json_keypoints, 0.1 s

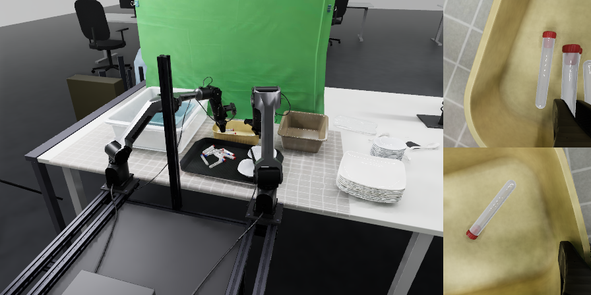R 446 -192 57, 33 -1 -94, -18 -98 -6, 8. L 475 0 48, 21 -16 -97, -90 -42 -13, 10. Camera -906 -398 774, 83 24 -50, 28 -96 0
{"right": {"points": [406.4, -190.6, 170.1, 449.1, -178.0, 57.8, 443.9, -205.2, 56.3]}, "left": {"points": [450.2, 18.7, 163.5, 461.6, -6.3, 45.7, 488.8, 6.2, 49.5]}}

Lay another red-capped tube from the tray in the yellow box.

{"right": {"points": [406.4, -190.8, 169.9, 448.5, -181.1, 57.4, 444.4, -202.5, 56.2]}, "left": {"points": [453.5, 21.1, 150.8, 458.8, -5.6, 32.0, 497.8, 13.7, 37.4]}}
